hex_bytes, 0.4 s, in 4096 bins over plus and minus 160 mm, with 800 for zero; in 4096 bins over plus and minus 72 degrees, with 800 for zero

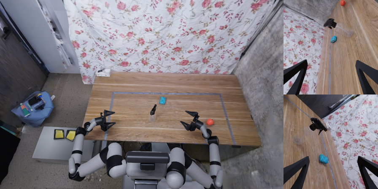R 309 1074 511, -81 8 58, 30 -80 52, 89. L -211 1099 515, 92 20 32, -1 86 -51, 89. Camera 1298, 0 83 55, 100 0 0

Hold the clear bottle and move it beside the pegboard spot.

7A1537BD07F887DB5301C6A78F6CDE71F98155A032
